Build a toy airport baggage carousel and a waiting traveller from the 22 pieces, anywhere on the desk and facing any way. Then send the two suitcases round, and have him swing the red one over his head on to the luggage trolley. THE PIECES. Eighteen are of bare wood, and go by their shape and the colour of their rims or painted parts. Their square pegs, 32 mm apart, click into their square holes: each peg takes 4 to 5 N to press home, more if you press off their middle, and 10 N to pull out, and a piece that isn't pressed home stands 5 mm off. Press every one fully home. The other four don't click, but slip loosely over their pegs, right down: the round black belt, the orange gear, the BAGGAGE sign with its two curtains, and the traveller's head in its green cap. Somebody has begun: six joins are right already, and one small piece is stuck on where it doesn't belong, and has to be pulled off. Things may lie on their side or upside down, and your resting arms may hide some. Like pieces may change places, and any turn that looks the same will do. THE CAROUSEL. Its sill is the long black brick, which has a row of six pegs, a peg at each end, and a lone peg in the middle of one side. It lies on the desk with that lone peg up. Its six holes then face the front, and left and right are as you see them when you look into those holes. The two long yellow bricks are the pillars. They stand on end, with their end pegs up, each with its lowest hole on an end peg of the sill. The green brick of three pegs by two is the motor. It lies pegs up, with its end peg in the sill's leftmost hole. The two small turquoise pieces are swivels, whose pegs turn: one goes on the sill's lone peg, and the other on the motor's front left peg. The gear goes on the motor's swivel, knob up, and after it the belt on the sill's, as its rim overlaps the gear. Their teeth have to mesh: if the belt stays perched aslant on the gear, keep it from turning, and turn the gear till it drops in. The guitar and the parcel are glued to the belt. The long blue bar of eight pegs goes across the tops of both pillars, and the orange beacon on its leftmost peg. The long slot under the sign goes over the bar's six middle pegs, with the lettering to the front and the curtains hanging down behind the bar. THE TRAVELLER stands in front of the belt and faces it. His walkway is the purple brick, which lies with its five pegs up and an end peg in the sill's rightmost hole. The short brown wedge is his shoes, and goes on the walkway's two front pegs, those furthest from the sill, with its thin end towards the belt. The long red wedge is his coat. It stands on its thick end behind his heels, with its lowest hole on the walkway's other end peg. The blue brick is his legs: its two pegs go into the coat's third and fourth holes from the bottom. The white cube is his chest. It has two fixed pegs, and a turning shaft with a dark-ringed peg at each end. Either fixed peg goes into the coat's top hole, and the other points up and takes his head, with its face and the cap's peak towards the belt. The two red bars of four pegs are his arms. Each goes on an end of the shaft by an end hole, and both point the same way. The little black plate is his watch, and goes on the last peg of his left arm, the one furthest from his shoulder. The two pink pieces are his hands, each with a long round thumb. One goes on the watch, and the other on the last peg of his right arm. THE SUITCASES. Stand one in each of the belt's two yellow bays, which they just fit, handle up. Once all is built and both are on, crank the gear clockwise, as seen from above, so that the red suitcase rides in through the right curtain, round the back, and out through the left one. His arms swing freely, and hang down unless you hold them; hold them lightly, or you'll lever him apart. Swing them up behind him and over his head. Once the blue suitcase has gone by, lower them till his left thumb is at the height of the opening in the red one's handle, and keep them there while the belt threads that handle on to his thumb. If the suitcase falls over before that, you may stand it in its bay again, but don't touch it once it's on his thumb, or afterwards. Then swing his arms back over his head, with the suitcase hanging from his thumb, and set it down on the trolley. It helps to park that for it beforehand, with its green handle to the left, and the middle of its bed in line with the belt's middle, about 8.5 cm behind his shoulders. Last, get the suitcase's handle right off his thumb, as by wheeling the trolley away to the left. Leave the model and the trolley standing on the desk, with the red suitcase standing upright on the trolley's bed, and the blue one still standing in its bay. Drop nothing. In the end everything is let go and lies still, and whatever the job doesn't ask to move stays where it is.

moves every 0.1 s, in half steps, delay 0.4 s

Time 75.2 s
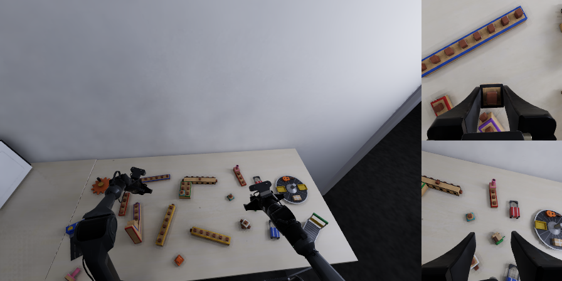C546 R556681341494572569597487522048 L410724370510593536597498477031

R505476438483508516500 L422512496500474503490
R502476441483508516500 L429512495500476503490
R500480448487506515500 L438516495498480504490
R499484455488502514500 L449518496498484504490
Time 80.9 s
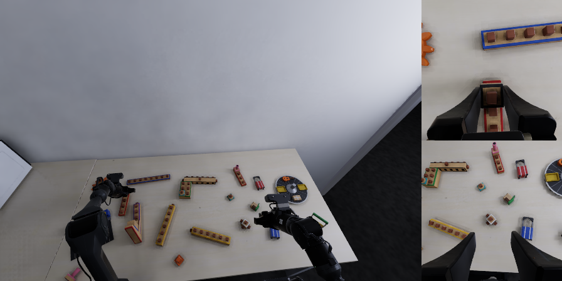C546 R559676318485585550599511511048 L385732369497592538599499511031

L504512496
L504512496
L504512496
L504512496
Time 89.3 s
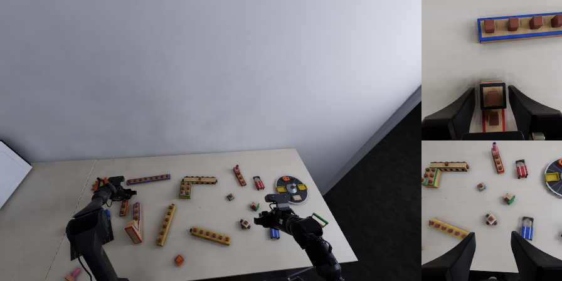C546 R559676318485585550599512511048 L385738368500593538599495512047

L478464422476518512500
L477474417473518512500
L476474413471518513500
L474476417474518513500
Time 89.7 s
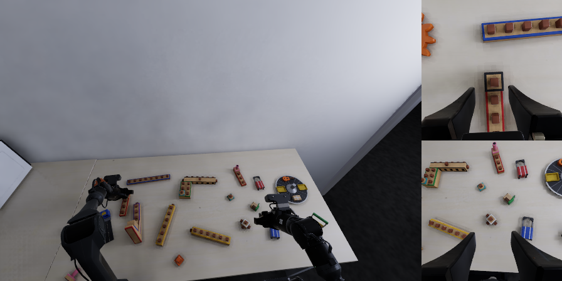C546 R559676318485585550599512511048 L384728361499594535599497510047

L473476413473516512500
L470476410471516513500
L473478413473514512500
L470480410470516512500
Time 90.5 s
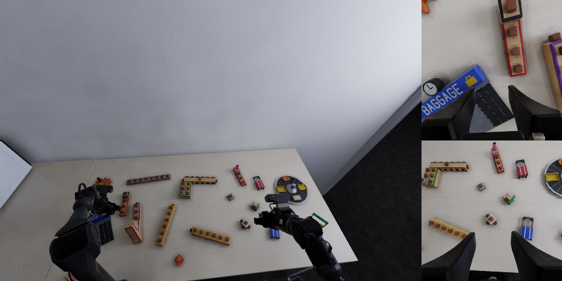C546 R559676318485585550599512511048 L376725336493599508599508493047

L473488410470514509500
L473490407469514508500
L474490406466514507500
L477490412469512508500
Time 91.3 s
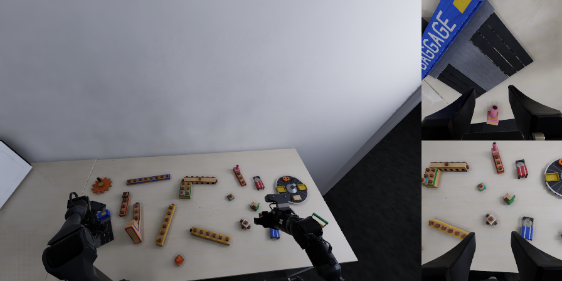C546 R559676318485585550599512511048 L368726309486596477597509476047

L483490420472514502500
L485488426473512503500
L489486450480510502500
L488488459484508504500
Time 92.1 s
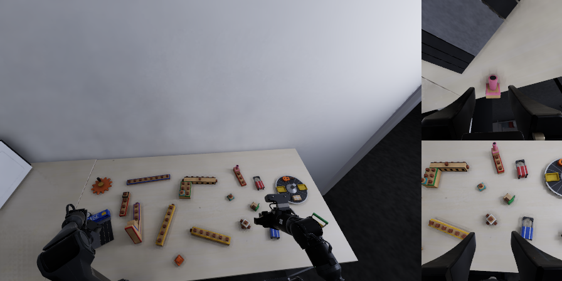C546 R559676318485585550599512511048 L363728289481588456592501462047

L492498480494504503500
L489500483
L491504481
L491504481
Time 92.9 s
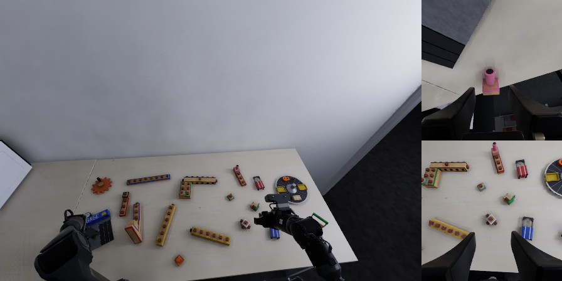C546 R559676318485585550599512511048 L362731283480585452591498459047

L495492491
L495492491
L496490493
L496490493
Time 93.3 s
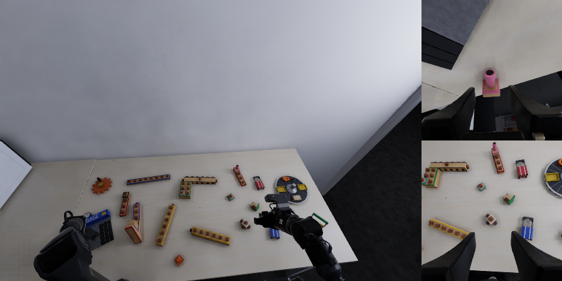C546 R559676318485585550599512511048 L362731282480586452591498459047

L497492491
L499492493
L499492493
L497490494
L497490494
L497490494
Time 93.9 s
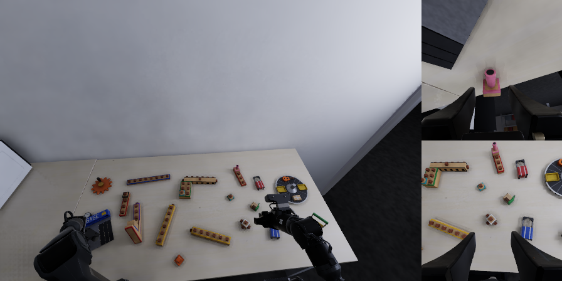C546 R559676318485585550599512511048 L361731282479585452591498458047

L497490494
L497490494
L499492496
L499492496
L500494497
L500496497
L500496497
L500496497
L500496497
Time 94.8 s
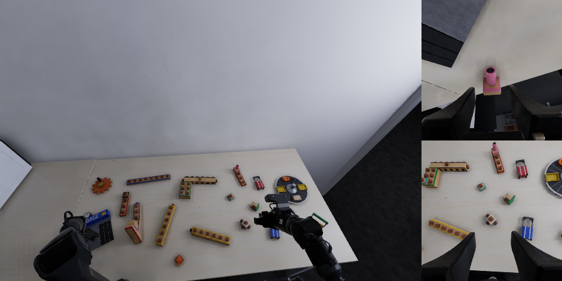C546 R559676318485585550599512511048 L361731282479585451591499458047

L500496497
hold
hold
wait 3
L495514489499498501500
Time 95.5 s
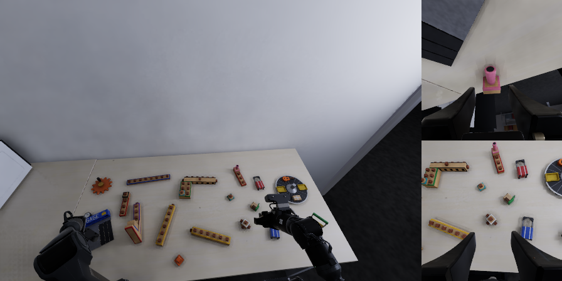C546 R559676318485585550599512511048 L361730281479585451591499458047

L489528477
L485538473498498504500
L485542476
L488536484
L490530490501500501500
L494520497
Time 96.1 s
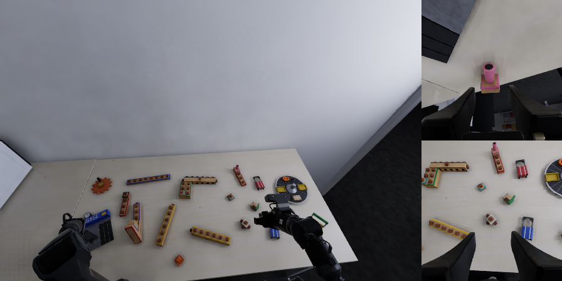C546 R559676318485585550599512511048 L360732278479584449592499460047

L496514501
L497512503
L500510503
L498510504501502499472
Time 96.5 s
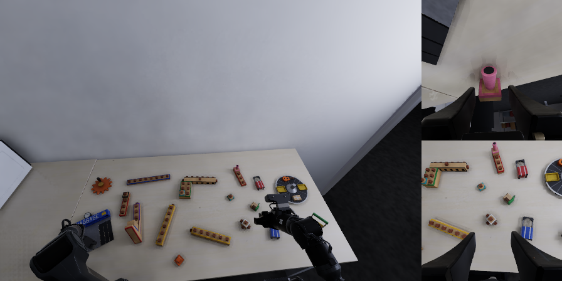C546 R559676318485585550599512511048 L358736275478583449592501461047

L500510506501502499472
L500510506501502499484
L501508504501502499489
L501508504501502499489
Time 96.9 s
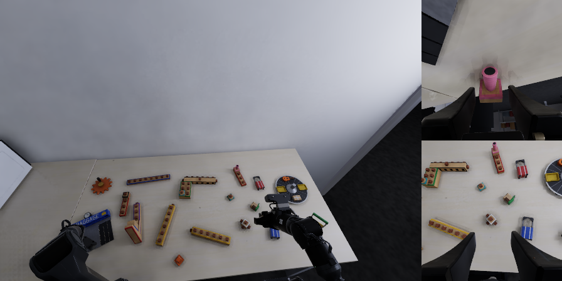C546 R559676318485585550599512511048 L358737274477583449592501461035

L501510504501502499489
L501496504
L501482504
L501466513506502503490
L502456520510500505490
L502460537522498512490
L501468551532496517490
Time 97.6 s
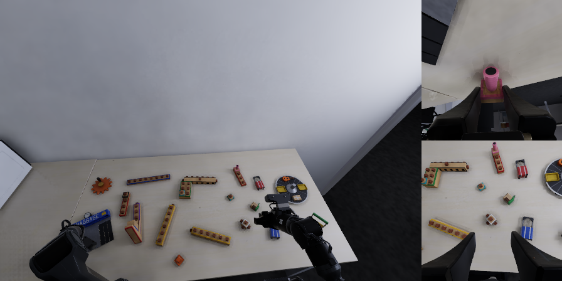C546 R559676318485585550599512511048 L358736274477583449592501460031

L501474562540496520490
L505478567543496520490
L508478570546496520490
L509476571546496520490
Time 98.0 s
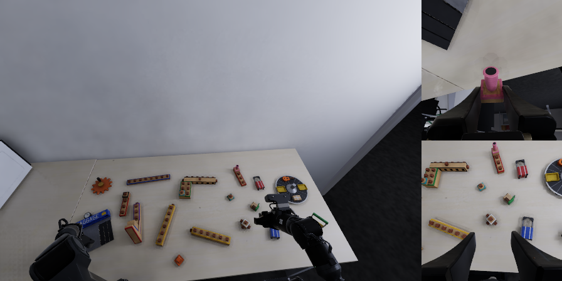C546 R559676318485585550599512511048 L358728277472585455592510462031

L509474571548496518490
L509472571549498517490
L511472575549498514490
L512474580551500513490
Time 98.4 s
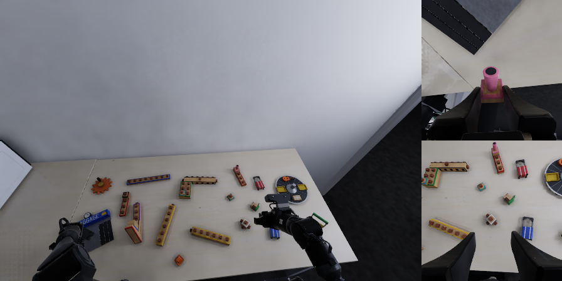C546 R559676318485585550599512511048 L358724286462589474590529468031

L513476587552500509490
L514478591554500507490
L517480597554502504490
L518480601554502502490
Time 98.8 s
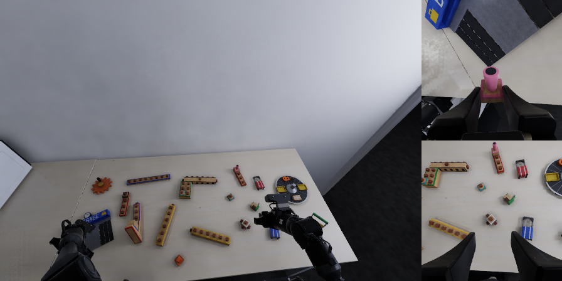C546 R559676318485585550599512511048 L359719295454589494588543479031

L521482604554504499490
L522484608554506496490
L524486610553506494490
L525488611553506492490
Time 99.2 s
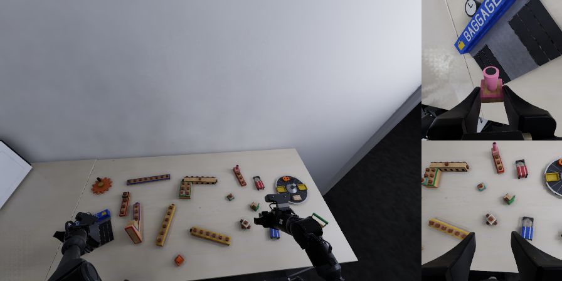C546 R559676318485585550599512511048 L361717307451586516586550491031

L520494583537504493490
L523496580536506491490
L526498586539508488490
L522498573531508490490
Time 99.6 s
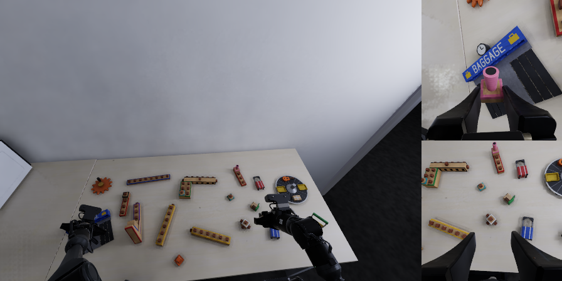C546 R559676318485585550599512511048 L364715322453579539587550502031

L526500580534508487490
L530502587537508484490
L526500574532508487490
L529498580533510485490
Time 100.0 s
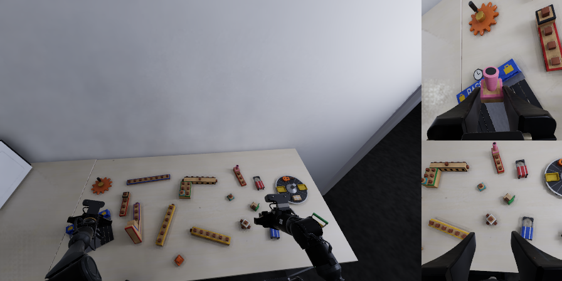C546 R559676318485585550599512511048 L367715333458574553589545508031

L533498587539510480490
L528494573533508485490
L530490576536508485490
L533490582539508483490
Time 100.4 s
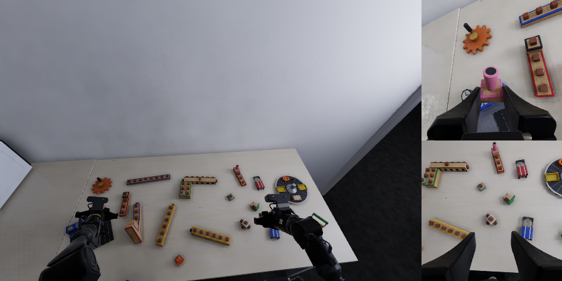C546 R559676318485585550599512511048 L371718342465569564593536512031

L537492589545508477490
L537488586545506474490
L525484564535504481490
L524484554533504483490
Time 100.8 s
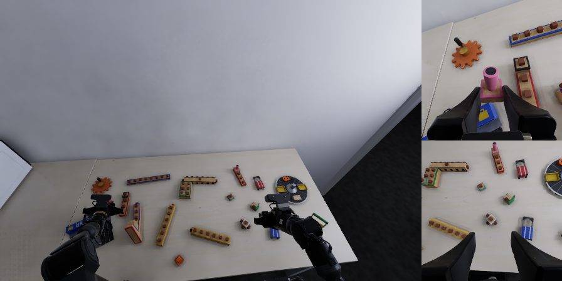C546 R559676318485585550599512511048 L376720351475561575596525512031

L523486550530502482490
L521486546527502485490
L514492539524502488490
L509496530520502492490
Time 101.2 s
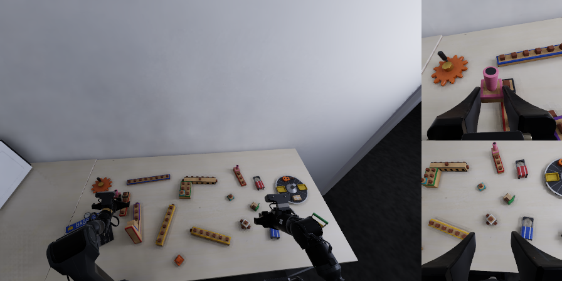C546 R559676318485585550599512511048 L381722360484551585599511513031

L506498527519500493490
L504496524516500496490
L501496521513500499490
L501498518511500500490
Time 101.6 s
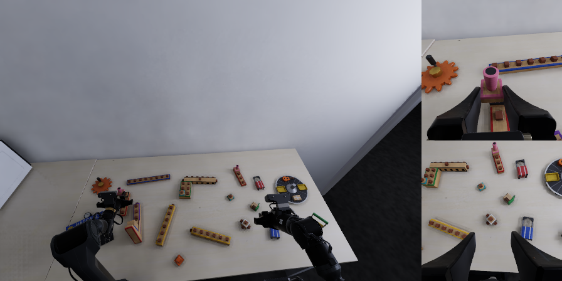C546 R559676318485585550599512511048 L385723364489544589599502512031

L500500517510500502490
L500498517510500502490
L500492517510500502490
L498486516510498502490
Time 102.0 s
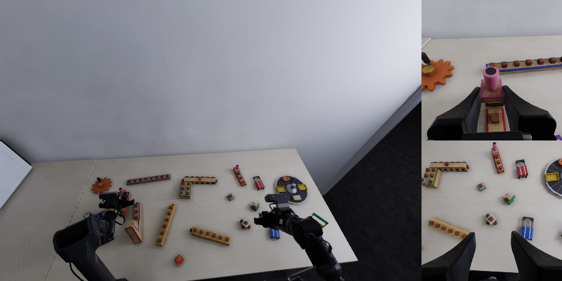C546 R559676318485585550599512511048 L385726365490542590599499512031

L498484516510500502490
L498484516510500502490
L498484516508500500490
L500486514508500500490
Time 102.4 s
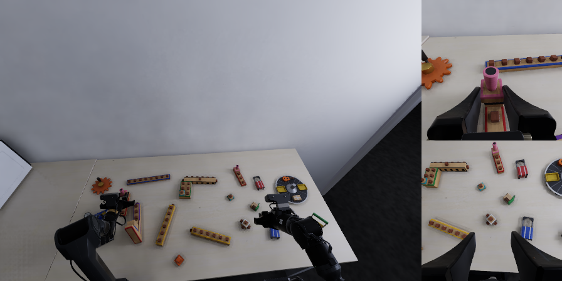C546 R559676318485585550599512511048 L385728365490542590599499512031

L500486514507500502490
L500486514508500503490
L500486514508500503490
L500486514507500502490
L500486514508500500490
L500486514508500500490
L500486514507500502490
L500486514507500502490
L500486514507500502490
L500486514507500502490
L500486514507500502490
L498488513507500502490
L498490510506500500490
L500494506
hold
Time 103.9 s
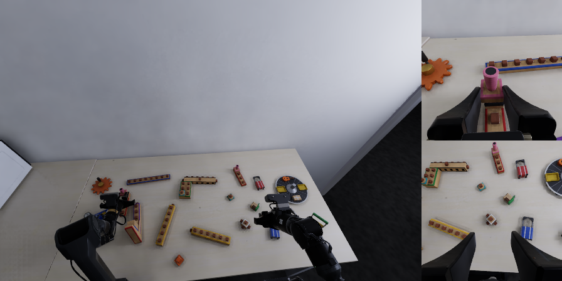C546 R559676318485585550599512511048 L385727366489541591599499512031

hold
hold
L501504501
L503510500
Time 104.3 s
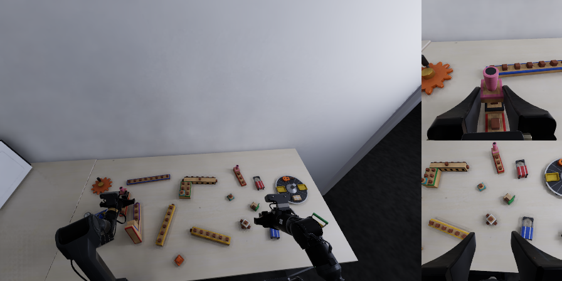C546 R559676318485585550599512511048 L385726367489539591599500512031

L503516500
L503518497
L504518496
L504514496
L504510496
L503508494
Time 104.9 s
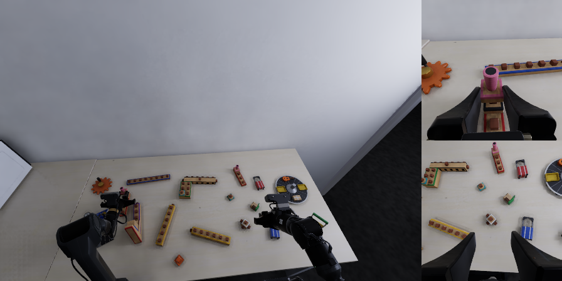C546 R559676318485585550599512511048 L386728367490539592599499512031

L503508494
L503508494
L503508494
L503508494
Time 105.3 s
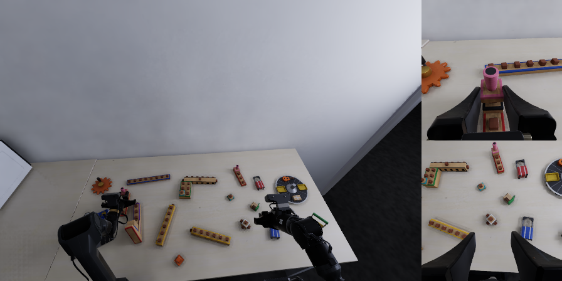C546 R559676318485585550599512511048 L386728368489538592599499512031

L503508494
L503508494
L503508494
L502506496
L502506496
L502506496
L502506496
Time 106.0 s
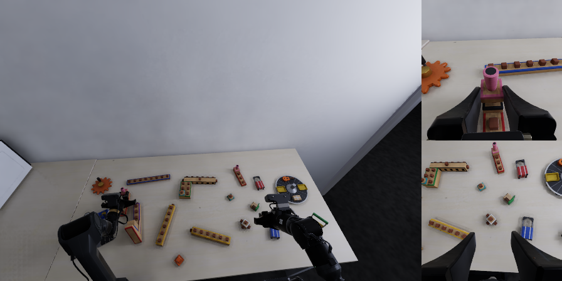C546 R559676318485585550599512511048 L386728367489537592599499512031

L502506496
L502506496
L500506497
L500506497
L500506497
L500506497
L500506497
L500506497
L500506497
L500506497
L500504497
L501504499
L502504496
L503504494
L502504493
L499504493
L499504493
L500504494
L500504494
L500504494
L501506499
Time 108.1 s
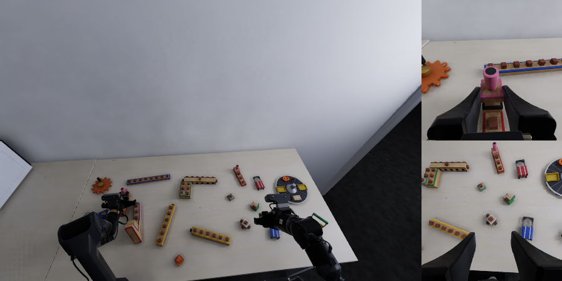C546 R559676318485585550599512511048 L386728367489537592599499512031

L501508501
L500508500
L499508499
L499508499
L499508499
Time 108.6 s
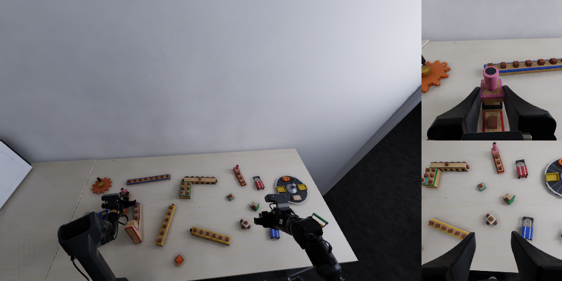C546 R559676318485585550599512511048 L386728367489537592599499512031

L499508499
L499508499
L499508499
L499506499
L497502497
L496500493496498498490
L497502491
L499504490
L499502490
L499504490
L499502490
L497502491
L498494504
L501496510504500502490
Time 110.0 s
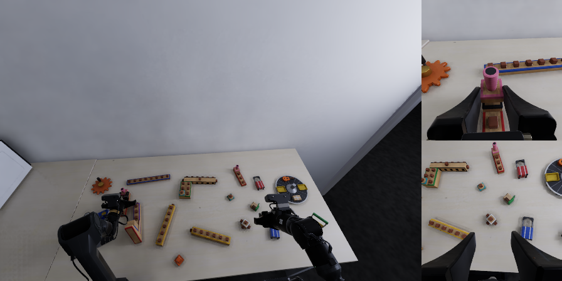C546 R559676318485585550599512511048 L386728367489537592599499512031

L500496511
L498494510
L498492510
L498492510
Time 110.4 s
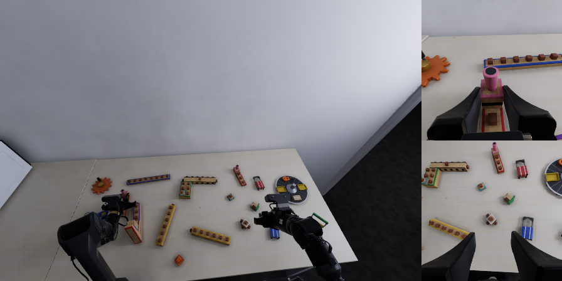C546 R559676318485585550599512511048 L386730365489540591599499512031

L498490510
L498490510
L498488510
L498488510
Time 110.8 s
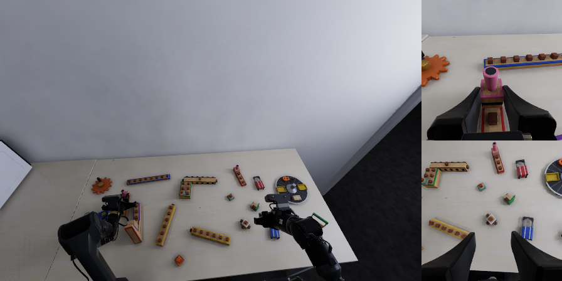C546 R559676318485585550599512511048 L386731365489539591599499512031

L498488510
L501512501501500501490
L504534493496500501490
L508550485489500500490
L511566473479500495490
L514578465472500494490
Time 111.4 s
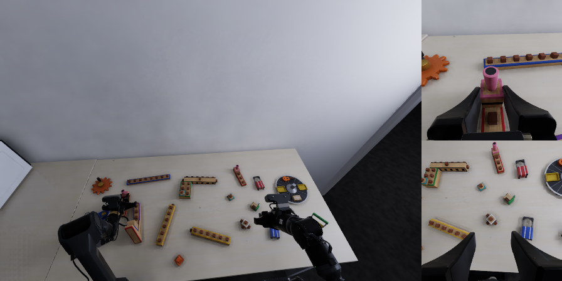C546 R559676318485585550599512511048 L386731366489539591599499512031

L517592457466500493490
L518604450462500492490
L522618441455500490490
L522616441455500490490
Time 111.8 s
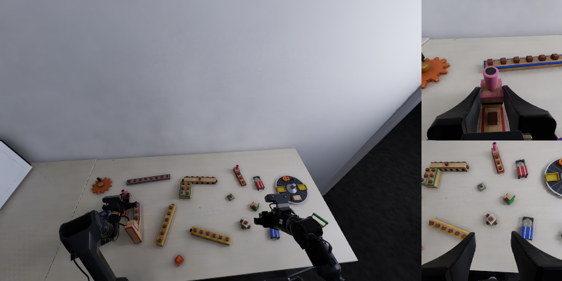C546 R559676318485585550599512511048 L386731366489536593599500512031

L521608444456500492490
L513580458466500493490
L506554472476498495490
L503538483483498497490
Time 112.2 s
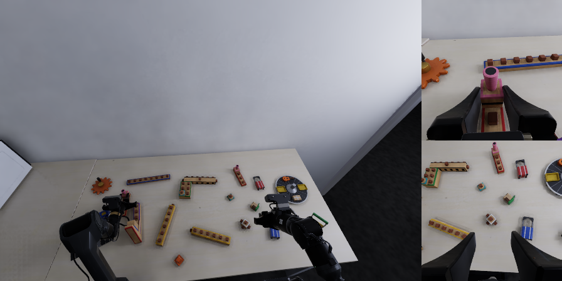C546 R559676318485585550599512511048 L386731366489536593599500512031

L503524494490500498490
L500504503497500500490
L497488508504500502490
L498492507
L498496504
L498496504
L498496504
L498496504
L498496504
L498496504
L498496504
L498486507504500502490
L497476511508500503490
L498476510508500503490
L498478510507500502490
L498478510507500502517
L498478510507500502517
L498478510508500503512
L497474511508500503500
L497474511508500503500
L497474511508500503500
L497474511508500503500
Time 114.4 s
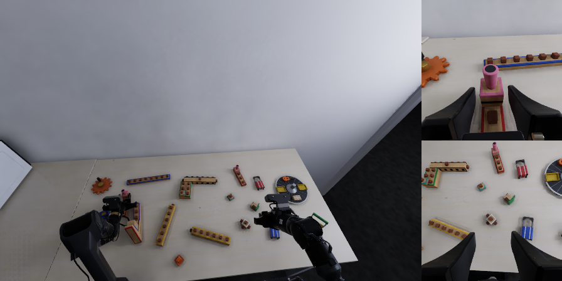C546 R559676318485585550599512511048 L386732366489537592599500512047

R494504511499498499500 L496470498508500503500
R489506521497494497500 L495466486508500503500
R479512542495490494500 L500456462507500504500
R473518559495484491500 L504446444507500504500
R467528573495480491500 L514430457503502509532
R464534578495478491500 L522422477497504511532
R465534571493480493500 L523426489491504511518
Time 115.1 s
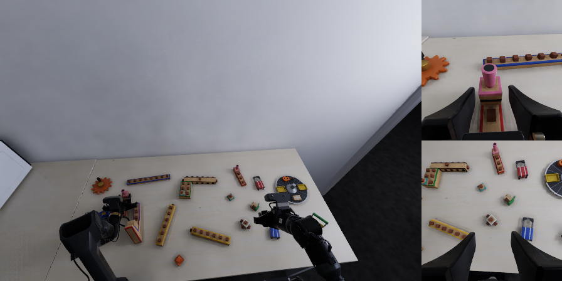C546 R558677320485586549599511512048 L387731363488538592599499513047

R467538570493482493500 L529434492487502510500
R467542570495482491500 L530438491487500507500
R467546570495480491500 L530440491487500507500
R465552568496480493500 L528446498487496504500
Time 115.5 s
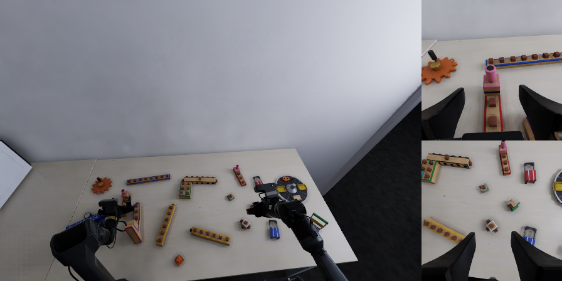C546 R553682331485589542597506522048 L389721357486540591599505513078

R467556567495480494500 L528450506487494501500
R467556561495482494500 L525450515489494500500
R469560560495482494500 L535456525489496497500
R469566557495482494500 L546464534487498493500
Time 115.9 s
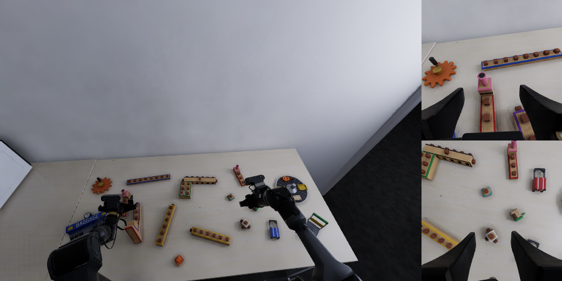C546 R548689342485592537595503531048 L394715355486550585599511510078

R472566554495482494500 L553468538486498491500
R473570550496484496500 L560474543483498488500
R473572547496484496500 L568480546481498488500
R475572546496484496500 L572486547481500488500
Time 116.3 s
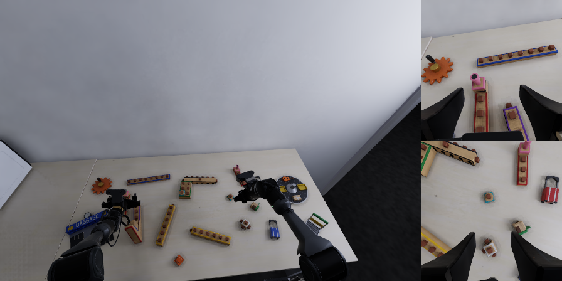C546 R544699351485594531592501540048 L400712357485560578599511510078

R476570542496484496500 L575494542482500490500
R479566536497486497500 L578498539482500492500
R481564532496488498500 L578500536482502492500
R482556525497490500500 L580500532483502494500
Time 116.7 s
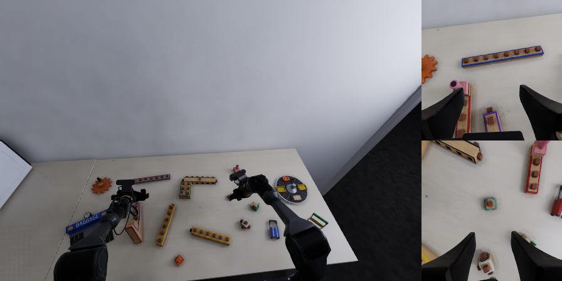C546 R540711358486596526588500547048 L411711363489571569599506510078

R484550521499492499500 L583502526485504492500
R487546518499492499500 L586502524485504490500
R490538515 L587502520485502490500
R493532513 L589502515485504492500
